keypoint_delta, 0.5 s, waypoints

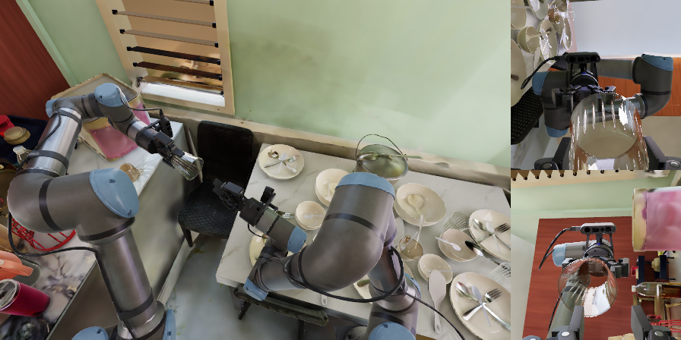R -120 666 473, -82 -19 54, -16 98 10, 44. L -234 622 543, 83 10 -54, 8 -99 -6, 64. Camera 953, 1 78 63, 100 -1 0

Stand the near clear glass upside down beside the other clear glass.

R507499496506458495493543504 L371506496484647512460554526
